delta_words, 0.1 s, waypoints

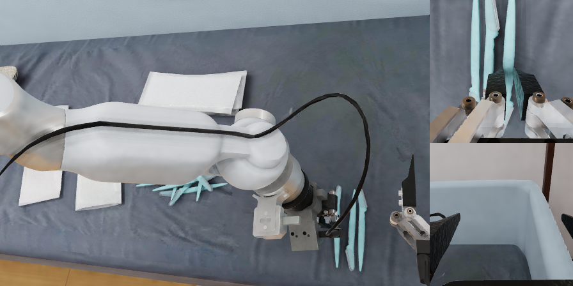R 111 485 208, 14 -3 99, 99 3 -14, 97. L -43 837 256, 30 95 -8, -95 31 10, 10. Camera 858, -27 84 46, 95 30 0

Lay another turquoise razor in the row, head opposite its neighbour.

L left 1 down 1 away 1 tipaway 0 open 13
